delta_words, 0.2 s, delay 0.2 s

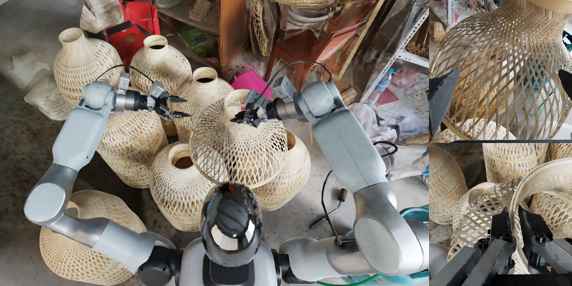R 56 688 526, -71 64 29, 38 0 92, 11. L -103 718 601, 92 37 13, 23 -25 -94, 92. Camera 1614, -1 85 53, 100 1 0

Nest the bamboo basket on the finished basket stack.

R right 0 tipaway 0 close 11 L right 61 up 50 away 23 tipaway 3 tipleft 11
